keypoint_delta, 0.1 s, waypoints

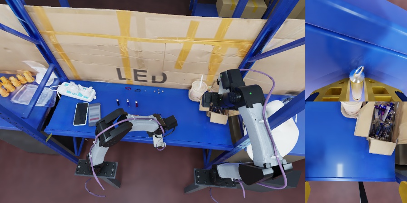R 307 654 410, 2 90 44, 100 1 -8, 93. L 25 954 399, -11 93 36, -95 0 -31, 12. Camera 967, 2 85 53, 100 -2 0

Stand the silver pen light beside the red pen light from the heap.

R500500500496500500505500499 L493461500522503503499500500
